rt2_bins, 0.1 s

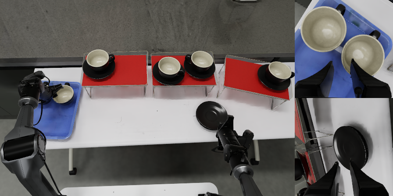R 303 -367 124, 73 -18 -66, -64 16 -75, 18. L 469 410 115, 33 12 -94, 49 -87 6, 28. Camera 1 0 936, 48 -5 -88, -4 -100 3

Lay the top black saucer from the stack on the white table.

0 126 130 125 128 130 129 208 128 128 128 128 128 128 182
